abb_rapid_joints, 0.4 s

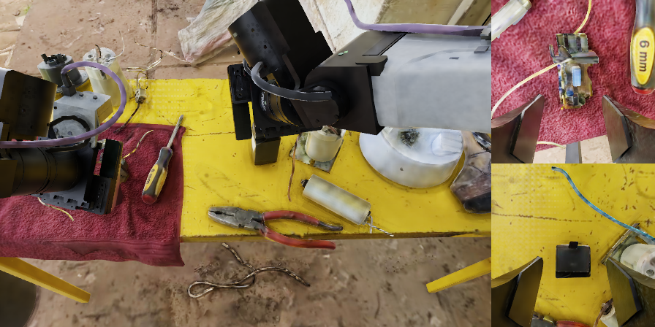R joints 43 104 72 -19 24 26, 366 -44 91, 70 10 -71, 14 -99 0, 71. L joints -15 78 36 -15 2 1, 281 228 30, 52 -17 -84, -30 -96 1, 66. Camera 37 17 479, 54 -5 -84, -5 -100 3
T_ROB_R: MoveAbsJ [42.7,103.9,72.5,-19.4,23.5,26.2], vmax, fine, tool0;
T_ROB_R: g_MoveTo 71.0;
T_ROB_L: MoveAbsJ [-15.1,78.0,36.3,-14.9,1.7,1.2], vmax, fine, tool0;
T_ROB_L: g_MoveTo 66.1;

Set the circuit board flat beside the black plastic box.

T_ROB_R: MoveAbsJ [41.7,98.2,85.3,-36.8,22.8,24.9], vmax, fine, tool0;
T_ROB_R: g_MoveTo 71.4;
T_ROB_L: MoveAbsJ [-15.3,79.6,35.0,-11.2,1.1,0.5], vmax, fine, tool0;
T_ROB_L: g_MoveTo 65.6;
